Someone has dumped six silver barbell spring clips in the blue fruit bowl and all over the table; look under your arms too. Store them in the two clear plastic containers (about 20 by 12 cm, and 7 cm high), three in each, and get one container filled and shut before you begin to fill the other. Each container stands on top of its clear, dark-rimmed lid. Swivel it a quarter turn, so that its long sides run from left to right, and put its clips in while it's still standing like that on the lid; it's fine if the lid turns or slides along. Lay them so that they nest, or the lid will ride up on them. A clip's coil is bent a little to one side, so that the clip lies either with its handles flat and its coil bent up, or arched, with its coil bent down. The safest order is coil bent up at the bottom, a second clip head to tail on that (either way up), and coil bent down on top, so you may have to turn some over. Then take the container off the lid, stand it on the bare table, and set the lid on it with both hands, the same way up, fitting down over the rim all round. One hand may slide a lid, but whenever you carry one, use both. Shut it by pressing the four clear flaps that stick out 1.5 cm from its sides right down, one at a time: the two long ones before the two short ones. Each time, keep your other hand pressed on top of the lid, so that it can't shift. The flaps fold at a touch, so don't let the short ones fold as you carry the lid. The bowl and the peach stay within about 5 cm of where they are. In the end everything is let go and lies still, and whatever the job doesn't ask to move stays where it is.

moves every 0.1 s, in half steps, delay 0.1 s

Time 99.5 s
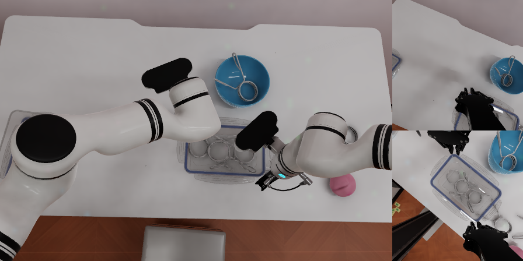C575 R544697266499600493577505564013e582578259 L496696304498598520593494535016e456590264

R490498502 L512500493
R490498502 L512500493
R490498504 L512500495
R490498504 L512500495
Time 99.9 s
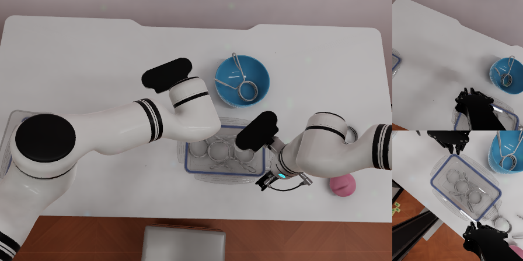C575 R544697266499600493577505564013e582578259 L496696304499598520593494536016e456590264

R490498502 L512500493
R490498502 L512498493
R496498500 L512498493
R500500498500498500500 L512500493
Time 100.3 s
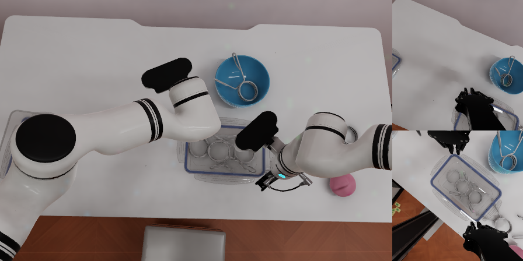C575 R544697266499600492577506564013e582578259 L496696304499598520593494536016e456590264

R504500496 L506500498
R506500494 L500500502
R504470498500502500500 L494498508500500500500
R506442502500506500500 L489498512
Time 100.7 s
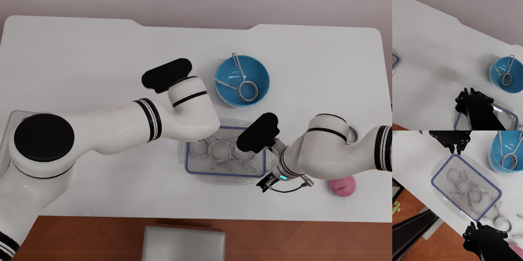C575 R544696265499600492577506564013e583577258 L497696304500598519593493535016e455590265

R494458546502524500500 L487470511
R484488579500544500500 L488442509
R471502593500550504495 L509456478488496489494
R468506585498550504495 L531484447477494479494
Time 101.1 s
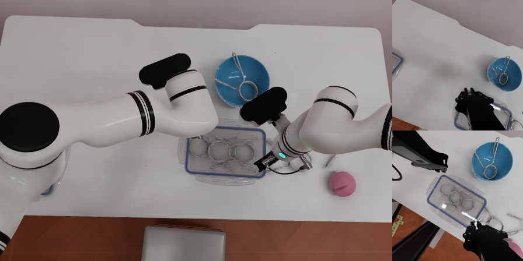C575 R542690277496600495589506546012e581574260 L497690302502598517593492536014e452587267

R468508585498550504500 L538502428469492474494e468508506
R464508584498550506500 L540506428469492474500
R464508584496550506493 L526518449479492483494
R464508582494548506493 L514532469486496491500
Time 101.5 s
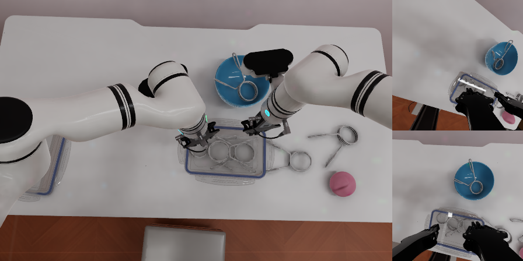C575 R536691297491600497599509510004e572580263 L506690288519598498589484542002e446589268

R472506543496528504500 L503524486494498496500
R484506501496508502500 L496510498
R497504488 L492502506
R500502494 L492500510
